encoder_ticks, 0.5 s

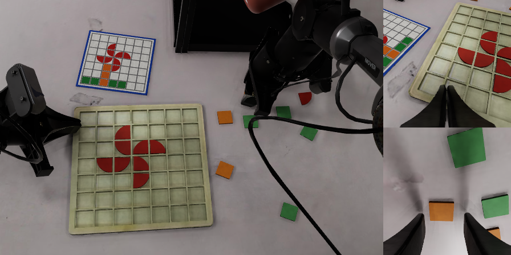R joints 10 125 -86 12 53 105, 426 -187 21, 6 18 -98, -98 20 -2, 38. L joints -3 120 -44 80 -52 -31, 347 116 32, 30 -77 -56, -93 -38 2, 0. Camera 5 -1 702, 45 -10 -89, -3 -99 10
2164,3467,1075,2186,2648,3243,38,2011,3417,1546,2957,1459,1693,0

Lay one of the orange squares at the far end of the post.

2151,3469,1063,2182,2657,3241,38,2011,3417,1546,2957,1459,1693,0
